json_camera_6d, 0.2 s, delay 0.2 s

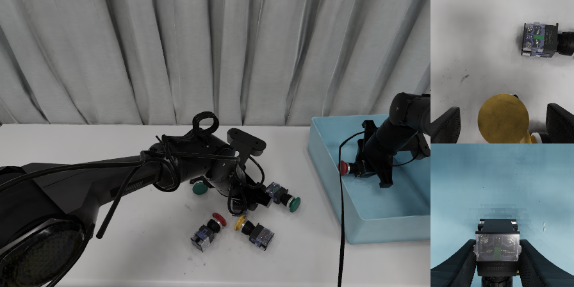R 357 56 737, 0 52 86, -1 86 -52, 34. L 52 101 641, 29 40 87, 80 40 -44, 69. Camera 569, -1 -75 -66
{"right": {"position": [0.357, 0.056, 0.737], "rotation": [1.000, 0.004, -0.006, -0.006, 0.856, -0.517], "gripper": 0.034}, "left": {"position": [0.052, 0.101, 0.641], "rotation": [0.523, -0.827, 0.206, 0.804, 0.397, -0.444], "gripper": 0.069}}

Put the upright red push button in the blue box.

{"right": {"position": [0.356, 0.059, 0.737], "rotation": [1.000, 0.009, -0.002, -0.009, 0.851, -0.524], "gripper": 0.014}, "left": {"position": [0.052, 0.101, 0.641], "rotation": [0.522, -0.828, 0.207, 0.805, 0.397, -0.442], "gripper": 0.070}}
